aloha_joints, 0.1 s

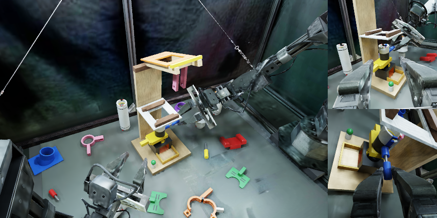R joints -46 9 45 -58 -40 -1, 228 -73 104, 13 89 -43, 86 12 50, 11. L joints -10 22 60 -53 -96 7, 111 108 150, 67 -72 17, -73 -68 0, 45. Camera -225 189 633, 67 -32 -67, -42 -91 1
[-0.182, 0.380, 1.053, -0.923, -1.668, 0.128, 0.65, -0.797, 0.164, 0.781, -1.006, -0.699, -0.014, 0.17]

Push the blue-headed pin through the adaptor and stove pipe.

[-0.182, 0.380, 1.053, -0.923, -1.668, 0.128, 0.65, -0.777, 0.172, 0.766, -0.990, -0.684, -0.006, 0.00]
